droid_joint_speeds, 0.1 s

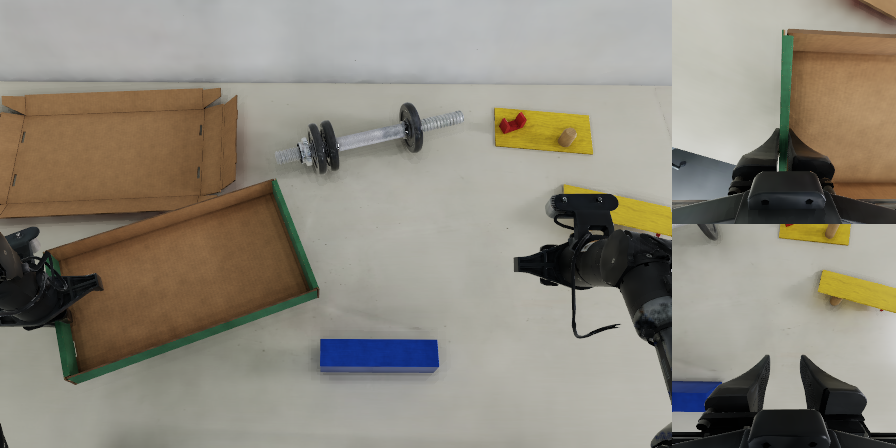R joints -7 82 -50 7 42 -13, 308 -327 140, 32 0 -95, 2 -100 0, 39. L joints 22 86 -48 0 55 1, 227 394 104, 1 1 -100, 38 -93 0, 8. Camera 11 0 909, 42 0 -91, 2 -100 1

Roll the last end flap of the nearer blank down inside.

[0.00, 0.00, 0.00, 0.00, 0.00, 0.00, 0.60, 0.89, 0.06, -0.06, 0.00, 0.04, 0.26, 1.00]
